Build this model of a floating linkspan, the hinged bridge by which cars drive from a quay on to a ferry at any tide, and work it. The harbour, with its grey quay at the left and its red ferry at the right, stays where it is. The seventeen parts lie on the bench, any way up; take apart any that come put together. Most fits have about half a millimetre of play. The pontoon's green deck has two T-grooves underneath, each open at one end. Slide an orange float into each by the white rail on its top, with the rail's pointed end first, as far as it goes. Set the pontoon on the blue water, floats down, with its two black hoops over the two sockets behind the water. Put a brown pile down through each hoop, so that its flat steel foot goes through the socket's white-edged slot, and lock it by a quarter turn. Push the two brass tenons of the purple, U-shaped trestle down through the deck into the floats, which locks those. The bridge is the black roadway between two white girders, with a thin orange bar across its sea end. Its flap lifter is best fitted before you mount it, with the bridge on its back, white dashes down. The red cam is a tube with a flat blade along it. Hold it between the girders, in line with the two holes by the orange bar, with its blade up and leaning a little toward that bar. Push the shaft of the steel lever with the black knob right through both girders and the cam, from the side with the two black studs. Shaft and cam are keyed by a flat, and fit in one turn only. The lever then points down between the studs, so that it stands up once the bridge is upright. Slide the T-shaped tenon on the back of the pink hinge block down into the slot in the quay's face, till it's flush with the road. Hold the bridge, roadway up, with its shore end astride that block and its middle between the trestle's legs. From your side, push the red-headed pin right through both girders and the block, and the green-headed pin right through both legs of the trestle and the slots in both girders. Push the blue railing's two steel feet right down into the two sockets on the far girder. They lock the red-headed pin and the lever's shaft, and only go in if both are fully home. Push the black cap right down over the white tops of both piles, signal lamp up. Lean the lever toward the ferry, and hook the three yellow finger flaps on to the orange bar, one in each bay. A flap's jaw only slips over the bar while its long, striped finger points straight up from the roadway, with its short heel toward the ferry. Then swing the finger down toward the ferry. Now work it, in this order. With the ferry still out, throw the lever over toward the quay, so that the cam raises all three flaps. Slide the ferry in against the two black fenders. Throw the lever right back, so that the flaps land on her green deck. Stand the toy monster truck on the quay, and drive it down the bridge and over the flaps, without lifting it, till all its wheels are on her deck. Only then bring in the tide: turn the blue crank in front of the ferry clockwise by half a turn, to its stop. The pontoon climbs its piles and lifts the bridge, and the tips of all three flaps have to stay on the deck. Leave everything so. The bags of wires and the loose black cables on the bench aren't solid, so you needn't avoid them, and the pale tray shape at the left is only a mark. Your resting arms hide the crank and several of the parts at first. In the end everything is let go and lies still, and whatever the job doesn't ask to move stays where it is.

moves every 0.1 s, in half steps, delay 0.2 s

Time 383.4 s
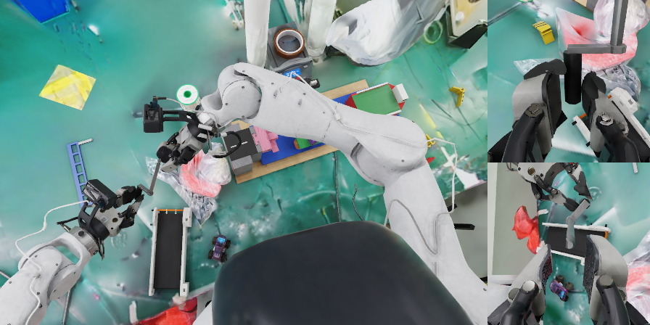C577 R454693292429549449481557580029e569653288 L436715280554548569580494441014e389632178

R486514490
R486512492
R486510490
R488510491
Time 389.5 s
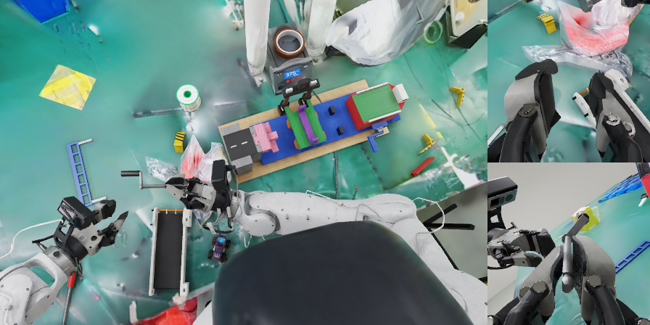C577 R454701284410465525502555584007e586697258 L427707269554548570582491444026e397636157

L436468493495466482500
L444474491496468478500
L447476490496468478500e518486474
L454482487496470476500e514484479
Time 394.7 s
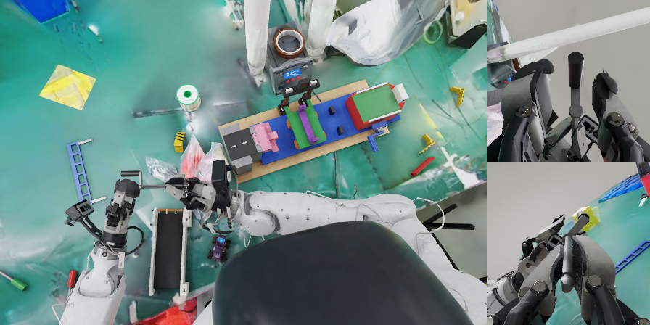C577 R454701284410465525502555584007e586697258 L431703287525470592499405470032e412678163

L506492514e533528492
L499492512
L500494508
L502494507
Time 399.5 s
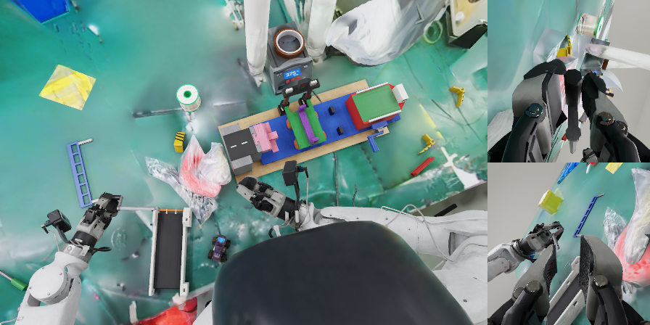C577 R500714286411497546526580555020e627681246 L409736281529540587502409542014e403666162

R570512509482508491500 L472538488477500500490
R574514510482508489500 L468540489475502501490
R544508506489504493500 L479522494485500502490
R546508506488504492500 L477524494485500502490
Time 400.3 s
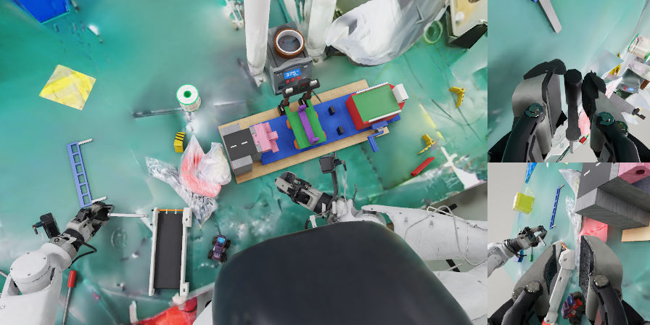C577 R526720290418522553542586528020e642660241 L397751275529568568504428570014e399664169

R555510511482508489500
R555508511482508489500
R562510509475508487500
R555508511482508489500
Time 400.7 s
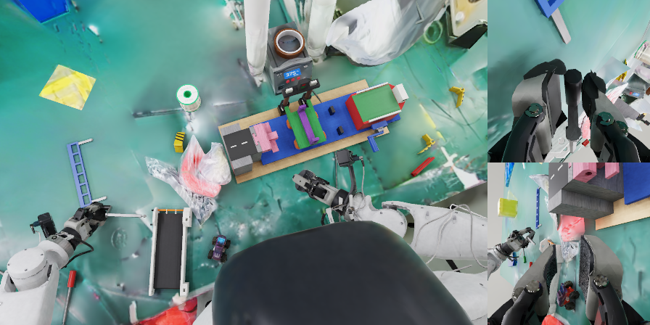C577 R537722291423537552549586511020e646649239 L397752276528568567504429570014e399665170

R553506512488506492505
R564512509484506491505
R577512515482508489500
R549508511489504493500
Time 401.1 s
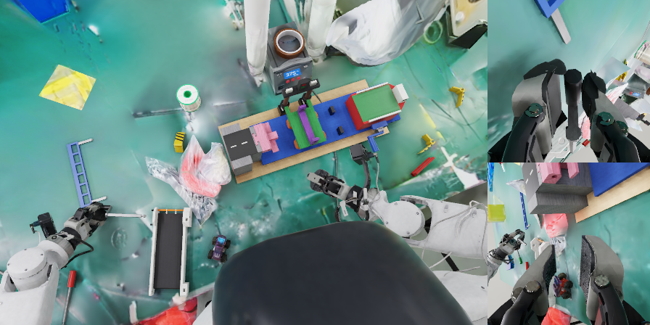C577 R549725293428549550555583497024e647640237 L397752276528568567504429570014e399665170

R548506513490504491500
R563510513484506491500
R580514518484508489500
R550508514492506492500
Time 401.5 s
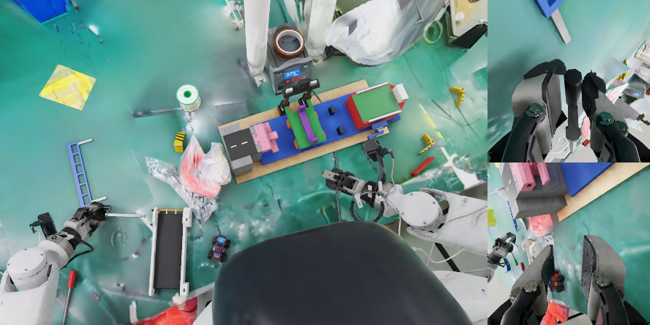C577 R560727294433558546559579486024e648632235 L397752276528568567504429570014e399665170

R549508511486508490500
R561510511477510487500
R558508514482508489500e496470501
R556506515482508489500e495474503
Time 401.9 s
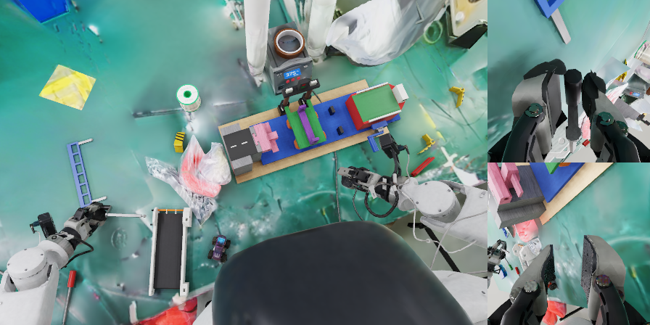C577 R572730295440569541564572473024e648627233 L397752276528568567505429570014e399665170

R566514508475508487500
R559510512482508489500
R558508514484508489500
R567512512480508488500
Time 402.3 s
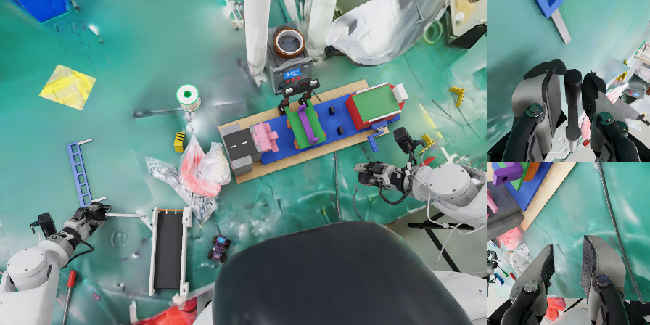C577 R583732298447578534567563460024e647623233 L397752276528568567505429570014e399665170

R570510517482508489500
R568508517484508489500
R571510515484508491500
R575514514482508491500
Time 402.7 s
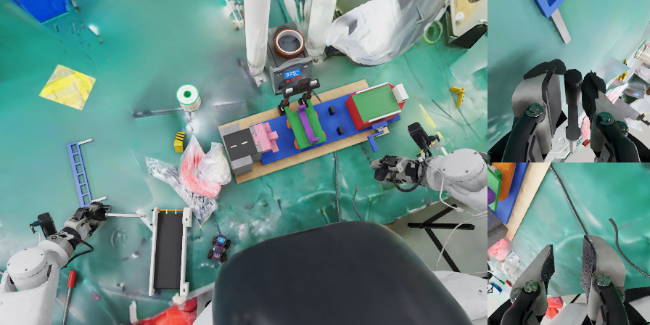C577 R596734299455586525569551449024e647623233 L397752276528568567505429570014e399665170

R547510509489506493500
R547508511488506492500
R560512508480508490500
R566512516482510489500
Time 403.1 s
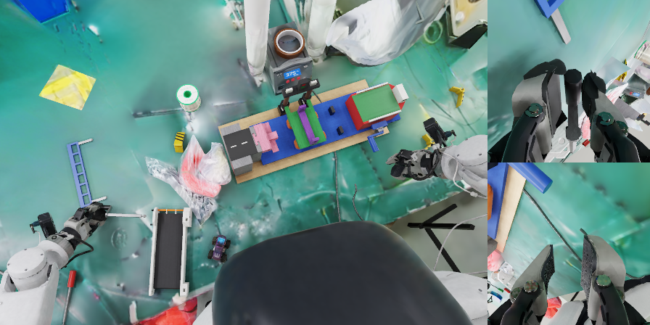C577 R607736300460590516569541441024e647625234 L397752276528568567505429570014e399665170

R563510513480510488500
R567512512475510487500
R554508515482508491500
R552510516484510491500
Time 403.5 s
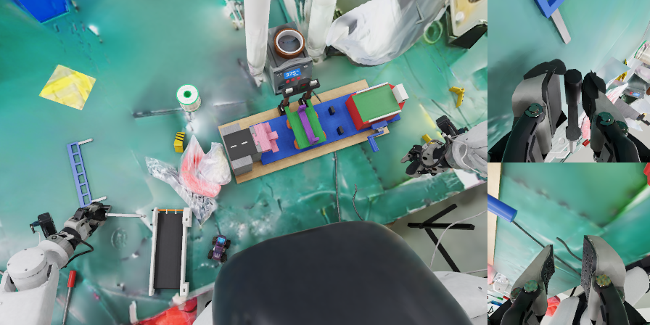C577 R621739302470595503569524431024e647631237 L397752276528568567505429570014e399665170

R559512510478510490500
R551510512482510491500
R539506515489508495500
R534504513490506497500
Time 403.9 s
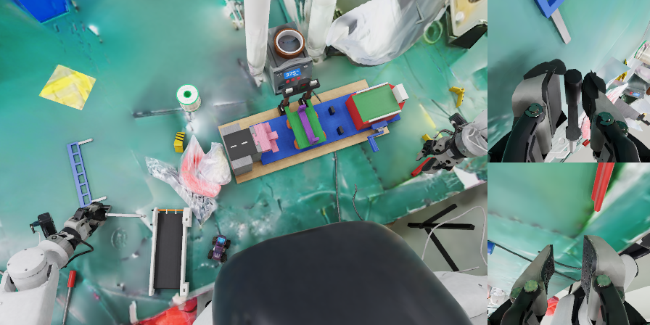C577 R632741303477597491566509425024e646642240 L397752276528568567505429570014e399665170

R532504511493506496500
R524502511494506498500
R521502508494504498500
R517504507
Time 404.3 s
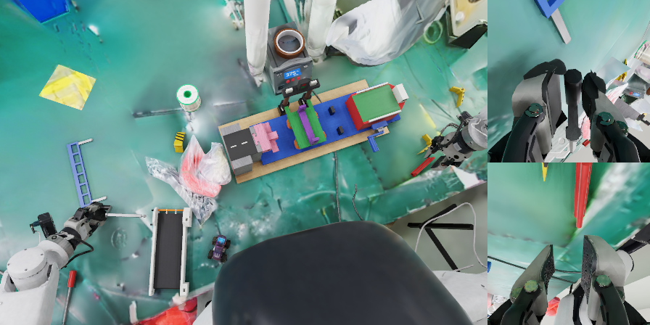C577 R639742305479597485564502423024e645649242 L397752276528568567505429570014e399665170

R511502505498502499500
R512502501497502497500
R512502501
R512502503496502499500
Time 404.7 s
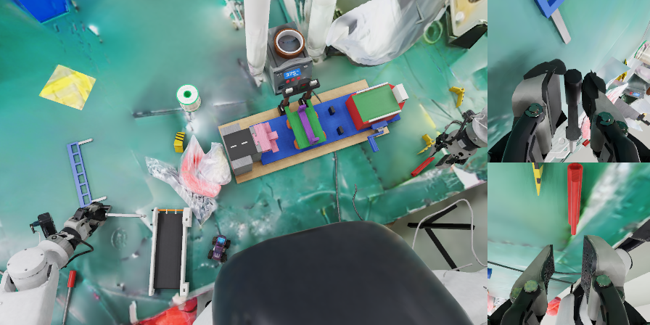C577 R642743305480597483563500422024e644652244 L397752276528568567505429570014e399665170

R512502503
R503502503
hold
hold
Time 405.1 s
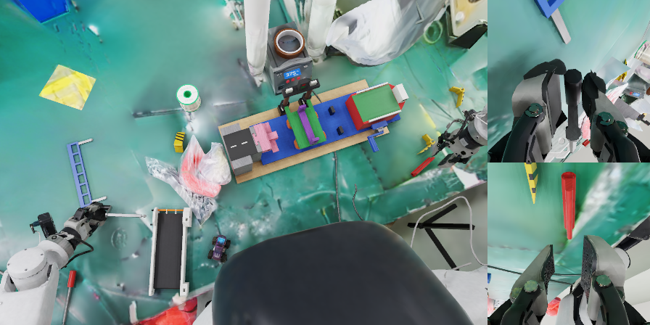C577 R644743306481596482562498422024e643654245 L397752276528568567505429570014e399665170

hold
R496522493502502501500
R493542488503502503500
R492548483
R491544489
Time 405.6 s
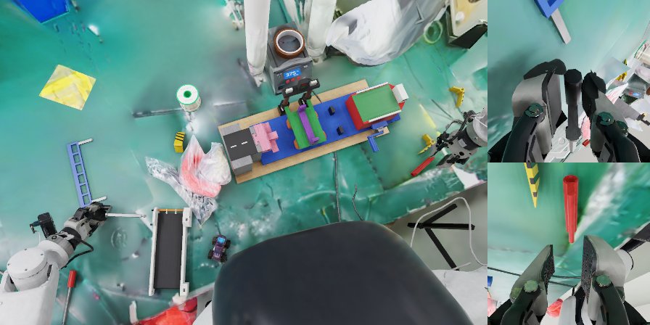C577 R643746305480597484562499421024e643654245 L397752276528569567505429570014e399665170

R492538492
R492536492
R496528493
R495522495
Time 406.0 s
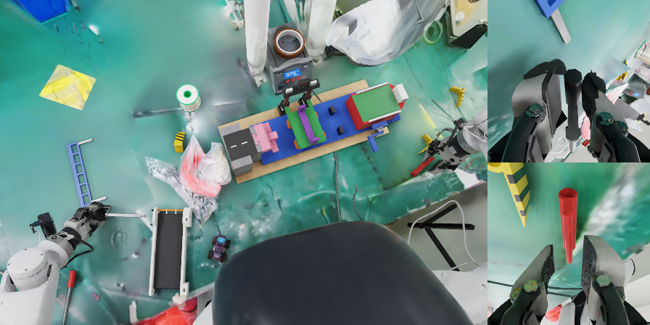C577 R642755303479597484562500421024e642658245 L397752276528569567505429570014e399665170

R499512498
R499506498
R501502498500500500476
R501502498500502500476
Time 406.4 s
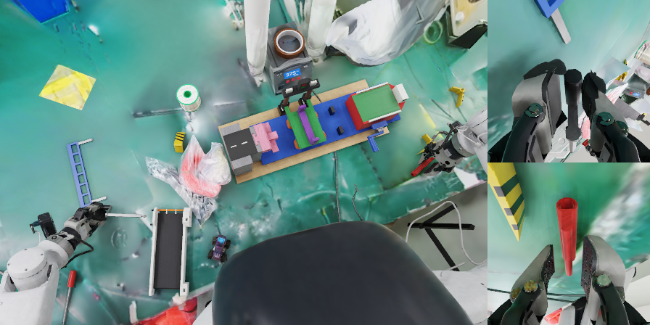C577 R641757303479596484562500421024e641659245 L397752276528569567505429570014e399665170

R500500500500500500487
R502500499500500500495
R502500501500500500495
R500500500500500500495
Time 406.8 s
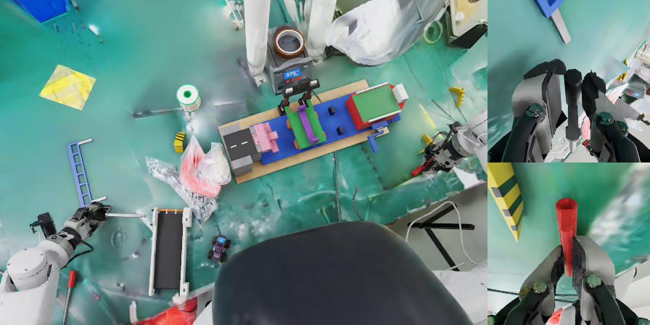C577 R641757303479596484562500421007e641659245 L397752276528569567505429570014e399665170

R500486500
R500470500
R502460501
R500460500
R499476502
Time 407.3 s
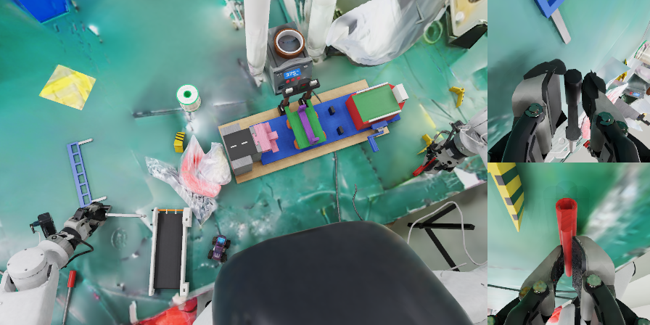C577 R641753302479596484562500421007e642657244 L397752276528569567505429570014e399665170

R500492500
hold
hold
hold
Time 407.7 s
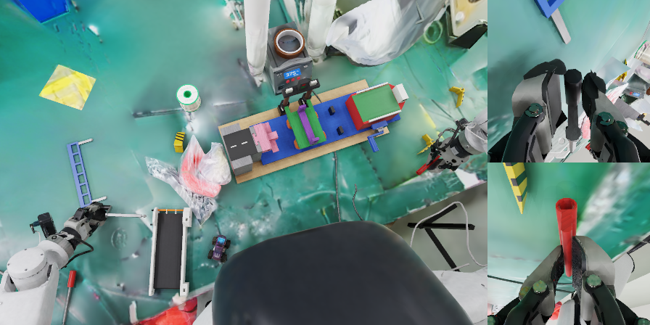C577 R641750302479596483562500421007e644653243 L397752276528569567505429570014e399665170

hold
R470496496504504499495
R440494492509508498495
R428494482509506496495
R457498482
R457498482505502497495
R442496486511508497495
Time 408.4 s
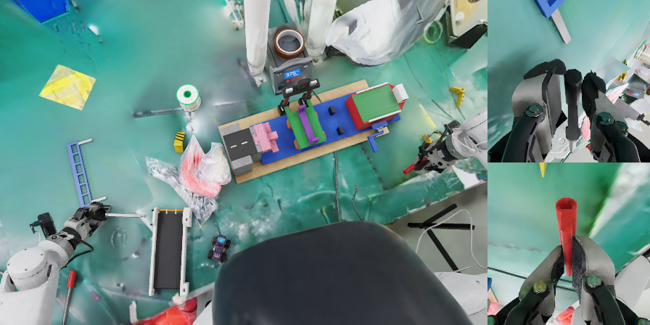C577 R629749301480597491558504418007e646646240 L397752276528569567505429570014e399665170

R427494480511508499495
R455500482506504500495
R455500483506504500495
R444496487509510498495
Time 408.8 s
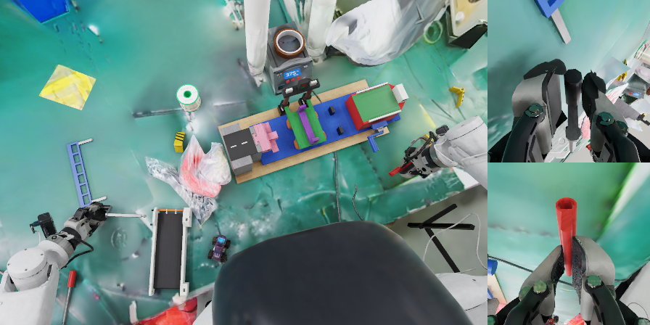C577 R618748299480598500553511416007e647638239 L397752276528569567505429570014e399665170

R424494481509510498495
R452496487506504500495
R449496488504502501495
R442496490504506499495
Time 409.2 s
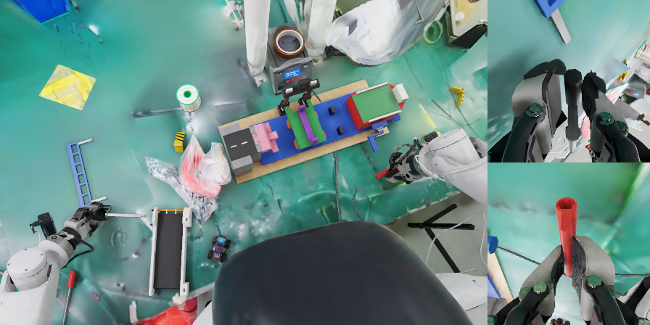C577 R608748297482598506547514413007e647636239 L397752276528569567505429570014e399665170

R421494485506506502495
R447496490505504504495
R447496490503502503495
R439496489504506499495
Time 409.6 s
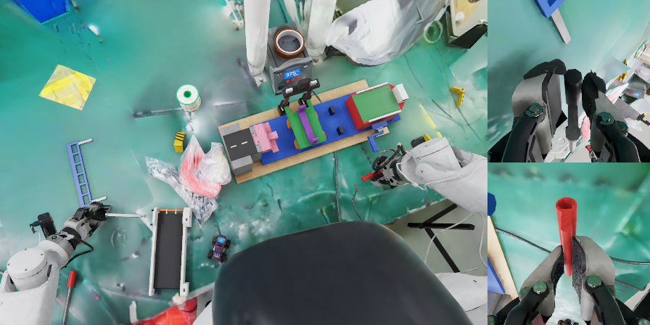C577 R596747295482598511543518412007e647638239 L397752276528569567505429570014e399665170

R417494486503506503495
R444494493
R446494493503504503495
R438494493506508502495
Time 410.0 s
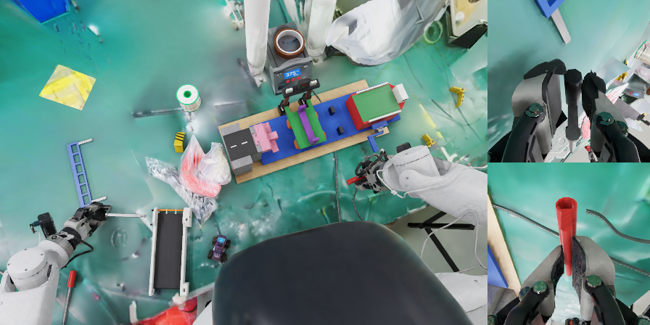C577 R586746293483598513540519410007e647643239 L397752276528569567505429570014e399665170

R416492487505506505495
R446494493503504503495
R444494493503504505495
R436494491503508503495
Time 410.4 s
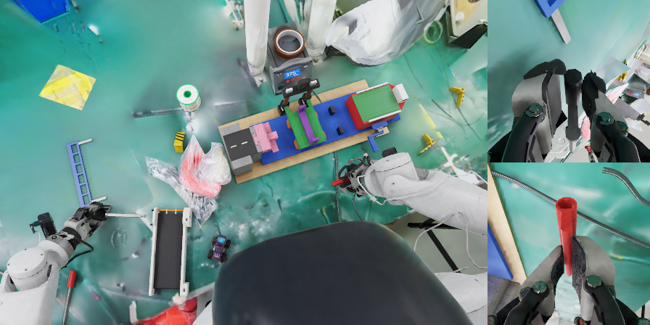C577 R575745291484597517536522409007e645652240 L397752276528569567505429570014e399665170

R417492484503508505495e469584500
R445494489501504504495e478558498
R445496489500504506495
R440496492501508502495
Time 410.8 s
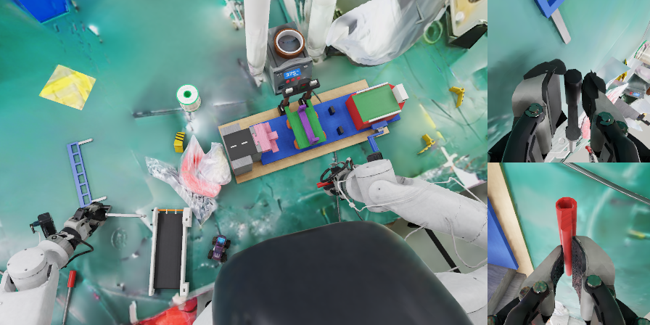C577 R561744289482596520531524408007e640666241 L397752276528569567505429570014e399665170

R417492484499508504495
R443494489
R442494490501502504495
R438494491501504502495
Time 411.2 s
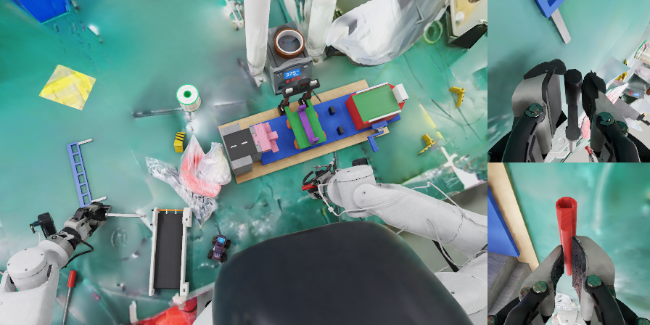C577 R552744287484596521526525407006e634676242 L397752276528569567505429570014e399665170

R421494487499504504495e445546528
R448496492e467518530
R450496493499502502495
R440496492499506502495
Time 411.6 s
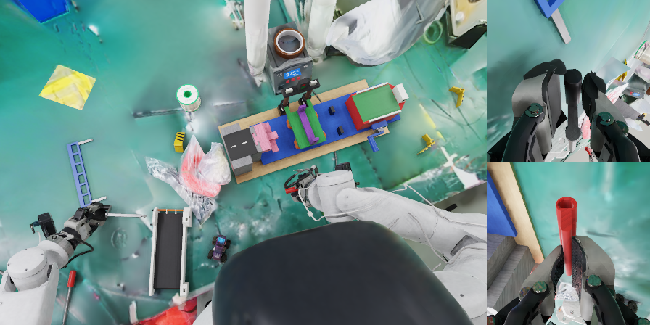C577 R540743285482596521523525406006e625685245 L397752276528569567505429570014e399665170

R421494487498506506495
R450496493e464506534
R450498493498504501495e466498542
R441496494498506501495
